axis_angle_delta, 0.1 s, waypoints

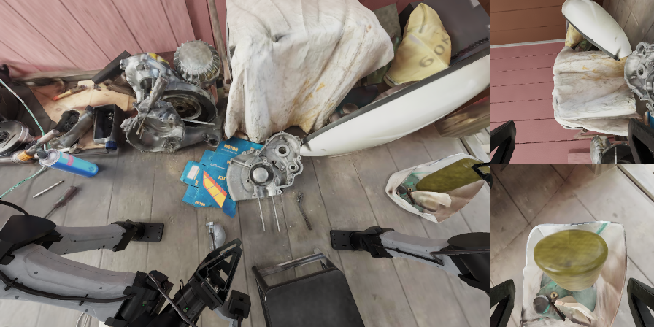R 209 -724 247, 57 -23 -79, -45 -89 -7, 98. L -4 22 314, 75 -66 1, 5 5 -100, 98. Camera 53 2 704, 34 2 -94, 4 -100 0

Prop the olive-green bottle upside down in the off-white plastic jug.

right position: 0.4 -0.6 3.3; rotation: -0.67 -0.69 0.28 4.6; gripper: 9.8
left rotation: 0.32 0.92 0.24 0.4; gripper: 9.8
